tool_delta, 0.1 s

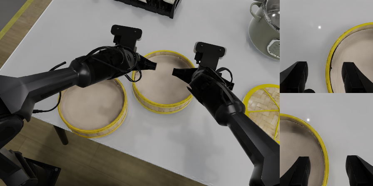R 180 615 358, 19 79 58, 95 -1 -30, 40. L -24 610 415, 15 79 59, 97 1 -26, 40. Camera 737, 0 90 44, 100 0 0

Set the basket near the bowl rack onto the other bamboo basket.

R490494516502502499501 L489507520499501501501
